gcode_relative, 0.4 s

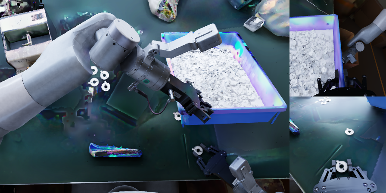R 174 -224 14, 65 64 -41, 70 -72 0, 25. L 262 -180 260, -38 -78 -49, -79 -1 62, 10. Camera 152 2 899, 21 -7 -97, -3 -100 6

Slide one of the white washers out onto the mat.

T1 G91 G1 X22.2 Y80.2 Z8.4 A-0.3 B0.2 C2.2 S18.3
T2 G91 G1 X0.0 Y0.0 Z0.0 A0.0 B0.0 C0.0 S0.0
